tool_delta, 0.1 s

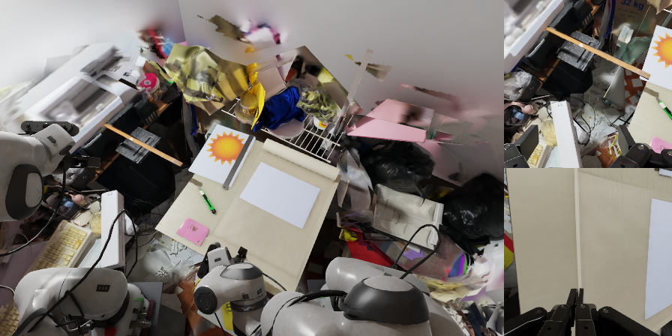R -10 1044 256, 25 83 50, 39 -56 73, 4. L -493 716 453, -1 88 48, 100 2 0, 88. Camera 1116, 2 85 53, 100 -2 0

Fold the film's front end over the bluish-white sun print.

R489499500502499498496 L500500500500500500501
